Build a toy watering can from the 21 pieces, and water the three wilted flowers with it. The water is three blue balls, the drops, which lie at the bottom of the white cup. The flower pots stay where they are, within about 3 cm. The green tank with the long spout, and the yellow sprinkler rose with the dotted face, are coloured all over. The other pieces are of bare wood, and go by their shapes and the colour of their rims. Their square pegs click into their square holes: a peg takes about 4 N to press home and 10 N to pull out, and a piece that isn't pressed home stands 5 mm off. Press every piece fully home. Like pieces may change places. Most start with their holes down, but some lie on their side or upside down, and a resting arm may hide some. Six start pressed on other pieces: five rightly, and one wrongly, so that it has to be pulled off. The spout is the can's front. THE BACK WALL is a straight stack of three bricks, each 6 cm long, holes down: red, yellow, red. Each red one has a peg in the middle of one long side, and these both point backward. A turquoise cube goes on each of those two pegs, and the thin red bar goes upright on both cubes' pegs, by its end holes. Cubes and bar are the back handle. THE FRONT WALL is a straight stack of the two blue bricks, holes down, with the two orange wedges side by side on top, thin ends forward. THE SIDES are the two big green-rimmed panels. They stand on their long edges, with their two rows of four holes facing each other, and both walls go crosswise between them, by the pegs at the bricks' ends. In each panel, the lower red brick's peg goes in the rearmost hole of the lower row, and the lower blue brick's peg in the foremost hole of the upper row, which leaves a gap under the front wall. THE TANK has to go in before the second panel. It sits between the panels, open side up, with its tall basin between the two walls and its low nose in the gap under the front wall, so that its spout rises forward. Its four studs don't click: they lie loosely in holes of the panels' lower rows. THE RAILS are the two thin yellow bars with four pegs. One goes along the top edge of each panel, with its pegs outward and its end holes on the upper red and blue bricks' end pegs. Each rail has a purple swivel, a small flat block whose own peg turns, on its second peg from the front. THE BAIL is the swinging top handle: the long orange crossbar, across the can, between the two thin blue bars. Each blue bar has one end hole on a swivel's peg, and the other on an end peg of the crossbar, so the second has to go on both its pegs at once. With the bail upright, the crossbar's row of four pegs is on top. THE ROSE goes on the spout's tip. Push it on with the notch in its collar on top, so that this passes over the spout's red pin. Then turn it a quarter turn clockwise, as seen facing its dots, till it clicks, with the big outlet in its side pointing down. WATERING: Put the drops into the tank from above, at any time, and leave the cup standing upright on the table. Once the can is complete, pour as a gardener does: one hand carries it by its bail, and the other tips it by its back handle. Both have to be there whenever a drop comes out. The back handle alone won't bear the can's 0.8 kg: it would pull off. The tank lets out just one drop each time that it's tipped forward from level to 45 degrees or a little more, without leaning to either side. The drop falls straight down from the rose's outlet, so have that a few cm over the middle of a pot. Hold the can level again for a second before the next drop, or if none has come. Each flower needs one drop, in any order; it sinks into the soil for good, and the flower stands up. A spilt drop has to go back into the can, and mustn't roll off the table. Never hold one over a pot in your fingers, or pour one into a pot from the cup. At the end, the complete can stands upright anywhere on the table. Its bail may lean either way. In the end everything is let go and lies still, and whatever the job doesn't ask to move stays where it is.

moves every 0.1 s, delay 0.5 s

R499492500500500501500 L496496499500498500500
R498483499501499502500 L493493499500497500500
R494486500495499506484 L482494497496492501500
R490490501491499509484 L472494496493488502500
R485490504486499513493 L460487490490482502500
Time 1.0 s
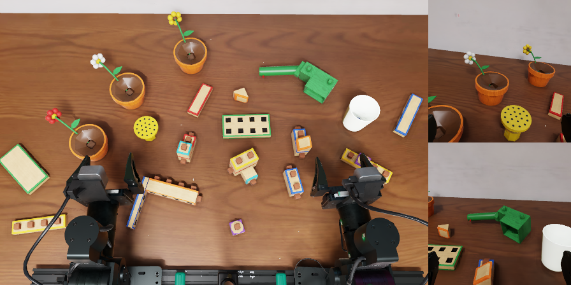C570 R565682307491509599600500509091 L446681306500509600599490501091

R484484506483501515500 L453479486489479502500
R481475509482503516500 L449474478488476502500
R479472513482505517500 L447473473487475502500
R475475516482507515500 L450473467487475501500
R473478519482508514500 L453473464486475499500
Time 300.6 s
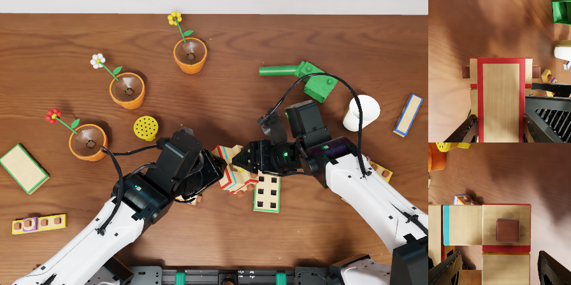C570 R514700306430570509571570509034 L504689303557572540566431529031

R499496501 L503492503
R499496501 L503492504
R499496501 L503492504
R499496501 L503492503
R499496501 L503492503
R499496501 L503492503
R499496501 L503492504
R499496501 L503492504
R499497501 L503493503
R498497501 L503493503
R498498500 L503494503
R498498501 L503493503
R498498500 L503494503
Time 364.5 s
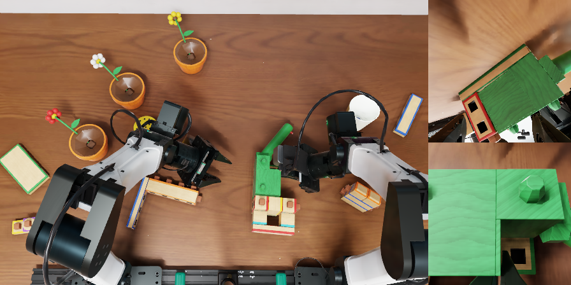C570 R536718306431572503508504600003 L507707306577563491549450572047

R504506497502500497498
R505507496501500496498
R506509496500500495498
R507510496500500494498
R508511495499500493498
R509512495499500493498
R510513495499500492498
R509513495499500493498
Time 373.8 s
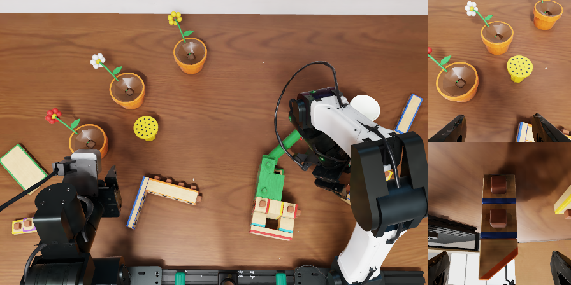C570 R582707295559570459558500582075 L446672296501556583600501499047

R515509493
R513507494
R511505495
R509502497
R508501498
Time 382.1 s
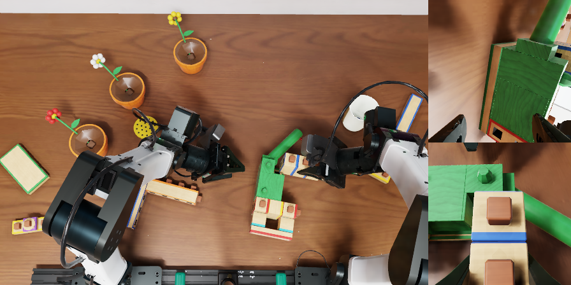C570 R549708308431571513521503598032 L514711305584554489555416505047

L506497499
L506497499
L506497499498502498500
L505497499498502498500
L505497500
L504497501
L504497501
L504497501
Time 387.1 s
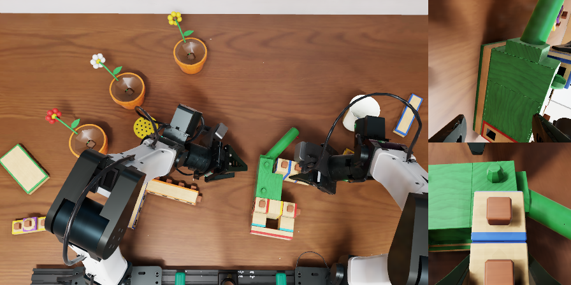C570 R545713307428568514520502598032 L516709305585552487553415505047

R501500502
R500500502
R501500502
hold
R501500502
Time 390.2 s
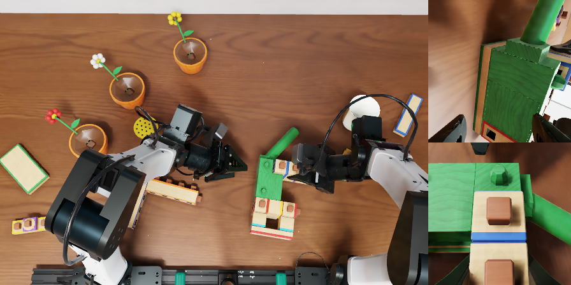C570 R544714307428568513517499599032 L516709305585552487553415505047

R511517496495502493490
R511517496495502493490
R511517496495502493490
R510517496495501493490
R510517496495501493490
R510517496495502493490
R514519496494502491490
R518522496494503489490
R523524496494503486490
R527527495494503484490
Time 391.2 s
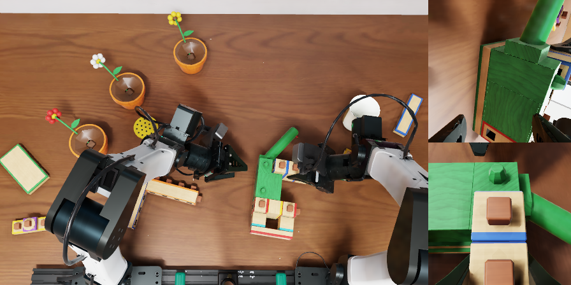C570 R543714307427567513517500599032 L516709305585552487553415505047

R531529494493504481490
R532528494494504481490
R531527495494503481490
R530527494494503482490
R529526495494503482490
R529526495494503482490
R529526495494503482490
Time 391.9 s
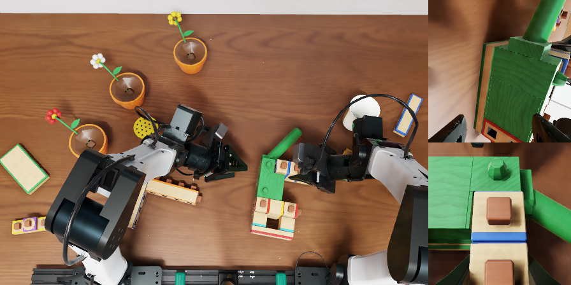C570 R545715307428569512517500598032 L516709305585552487553415505047

R529526495495503482490
R529526495495503482490
R529526495494503482490
R518519494495502487490
R508513495496501492490
R509515495495501491490
R511517494494502490490
R514522492493502487490
R517527490492502485490
R521531486490501482490
R524536483489501480490
R527539481488501478490
R530542479487501475490
R530542478487501475490
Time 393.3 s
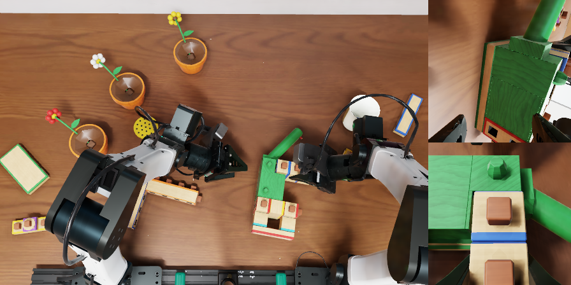C570 R545715307429570512518501598032 L516709305585552487553415505047

R530542479487501476490
R530542478488501476490
R530542478490501476490
R530541478489501475490
R530540479488501473490
R529539480486502474490
R530539480485502475490
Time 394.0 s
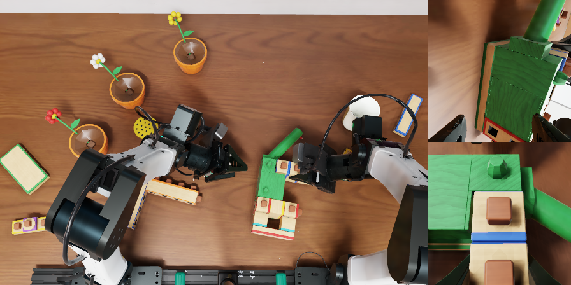C570 R545716307430570512518501598032 L516709305585552487553415505047

R530539481485502477490
R530540481484502479490
R530540480485502481490
R529541479487502482490
R528541478489502482490
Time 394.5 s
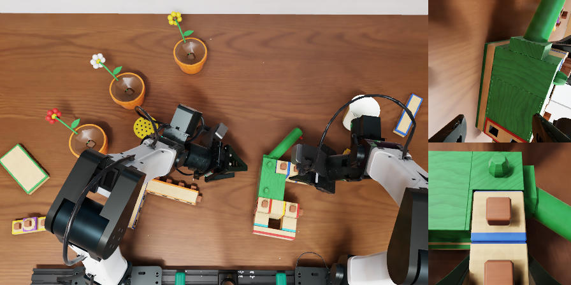C570 R545716307431572512517499599032 L516709305585552487553415505047

R528541477489503481490
R528541477489503479490
R527540477489503477490
R528540478487503477490
R529540479485504477490
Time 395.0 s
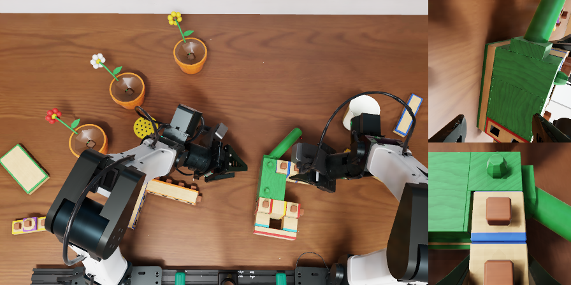C570 R545716307431572510516501599032 L516709305585552487553415505047

R529540479485503478490
R529540479485503478490
R519526489490503486490
R508512498495503494490
R501500503498503501490
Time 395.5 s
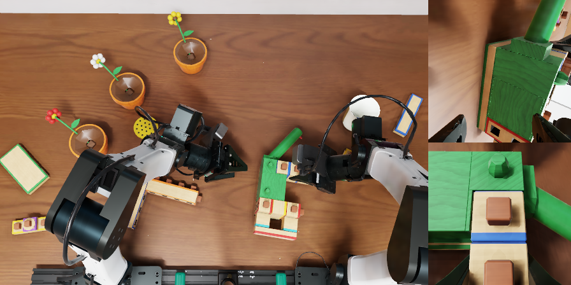C570 R545716307430571512516499599032 L516709305585552487553415505047

R494487508501503507490
R497492506500503505490
R499496504499503503490
R499496504499502503490
R499496504499502503490
R499496504499502503490
R499496505500502503490
R499496505500502503490
R499496504499502503490
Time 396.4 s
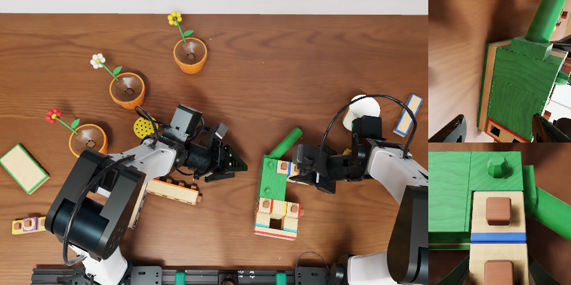C570 R545716307430571512517500599032 L516709305585552487553415505047

R499496504499502503490
R499496505500502503490
R499496505500502503490
R499496504499502503490
R499496504499502503490
R499496504500502503490
R499496505500502503490
R499496504499502503490
R499496504499502503490
R499496505500502503490
R499496505500502503490
R499496504499502503490
R499496504499502503490
R499496505500502503490
R499496505500502503490
R499496504499502503490
R499496504499503503490
R499496504500502503490
R499496504499502503490
R499496504499502503520
R499496504499502503520
R499496505500502503517
R500498503499502502500
R501500502
R502500502
R503500501 L501496501
R504499501 L501492501
R506496501 L502478504501500500540
R509494501 L504465508502500499540
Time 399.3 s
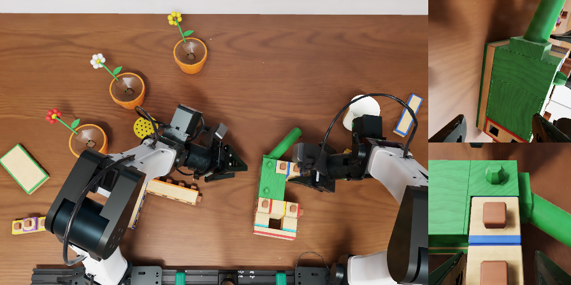C570 R545715308429569513517499599050 L516709305585552487553415505047

R514489502 L503445511505499498522
R518486502502502498500 L502431513508499497500
R520481502501505495500 L495431516510497499500
R521477502500508492500 L488438519511495500500
R522474502498514487500 L472456529512490504500
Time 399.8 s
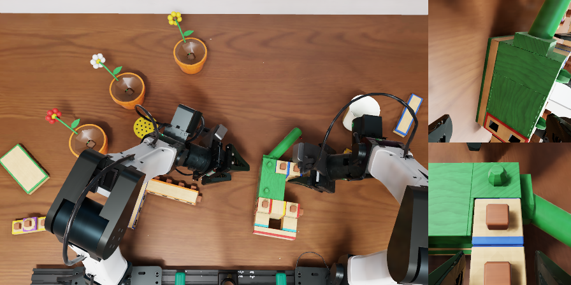C570 R545714307428569511517502599050 L515708304583553484555417510086

R522474500496521483500 L461471538514486508500
R522474497494532481500 L449485545515484512500
R523475494493540481500 L441493547516482514500
R524472493495548486500 L433497546516482516500
R526471493497553491500 L429498542515482518500
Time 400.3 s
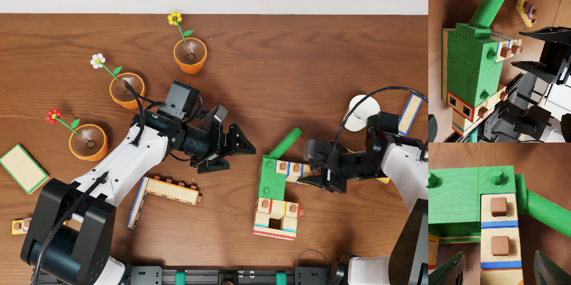C570 R549707306431571513521502598050 L514687307583554488555417509089

R527470491500556498500 L426496537514483520500
R529468490504557504500 L424495533513483521500
R530471488508555510500 L420494527511484522500
R530474486510553514500 L418494522510484522500
R527485487510547516500 L416493515508484523500
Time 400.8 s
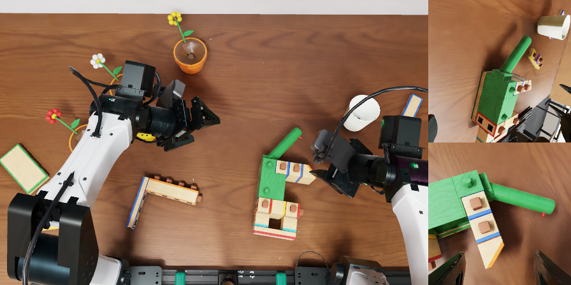C570 R557688305459581542559488580050 L490685325573566516565425514090

R526492489510542517500 L416492509506485523500
R524505492507533514500 L416491502505485523500
R521512495504526511500 L415489498504485524500
R516514498501518507500 L415489490501485524500
R513514500500513504500 L415487486500486524500
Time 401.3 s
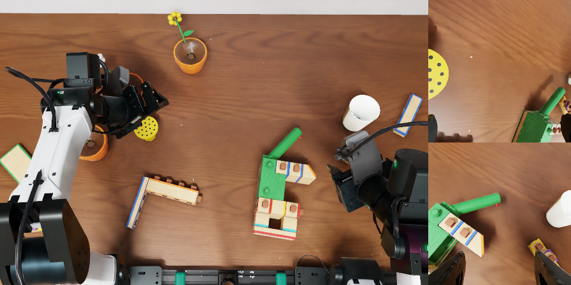C570 R563673300482568571592486536050 L463687334553578534575438524090

R511510501500509501500 L416486479498486523500
R509508501499507500500 L418486473497486523500
R508506501499506499500 L421486467495486523500
R508506502499506499500 L424485461493487522500
R508506502499506499500 L429486458492488521500
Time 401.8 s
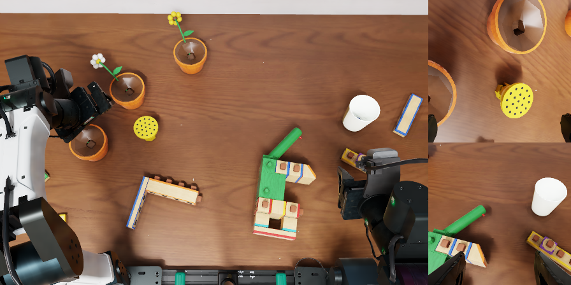C570 R567672297494558581600500507050 L432688334525587542580457541090

R508506502499506499500 L433488457492488520500
R508506501499505499500 L445501462492490518500
R508506501499505499500 L454512466492492515500
R508506501499505499500 L468530475494494512500
R508507501499505499500 L481548476493495507500
